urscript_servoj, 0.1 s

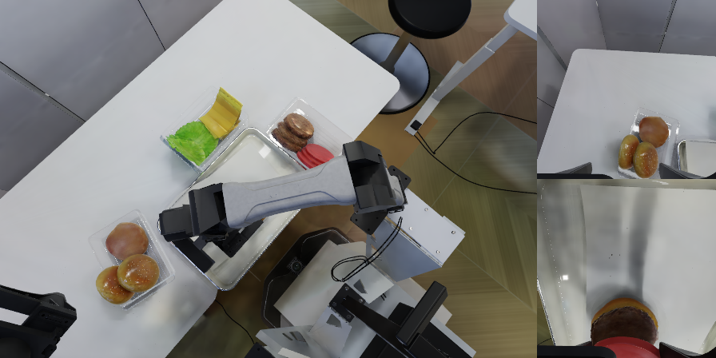R joints 50 120 107 -77 1 -38, 260 -28 76, 2 -2 -100, 100 -3 2, 73. L joints 1 85 106 -65 0 -1, 347 300 297, 72 2 -69, 3 -100 0, 74. Camera 153 5 765, 15 -18 -97, -77 -64 0
servoj([0.8744, 2.0987, 1.8746, -1.3511, 0.0249, -0.6582]) # right
rq_move(3) # right
servoj([0.0150, 1.4749, 1.8515, -1.1364, -0.0080, -0.0113]) # left
rq_move(0) # left

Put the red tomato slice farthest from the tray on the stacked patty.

servoj([0.8750, 2.1140, 1.8790, -1.3479, 0.0193, -0.6588]) # right
rq_move(14) # right
